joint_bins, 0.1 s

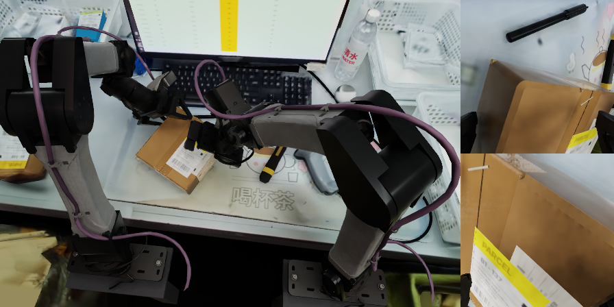R joints 43 103 57 -15 -15 49, 267 81 61, 17 52 -84, 2 -85 -52, 90. L joints 8 112 71 -51 41 17, 348 167 71, 6 -65 -75, -17 -75 64, 90. Camera -103 -7 709, 50 3 -87, 10 -100 2

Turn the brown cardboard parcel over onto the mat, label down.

133 122 131 122 136 128 255 131 120 126 125 132 131 255
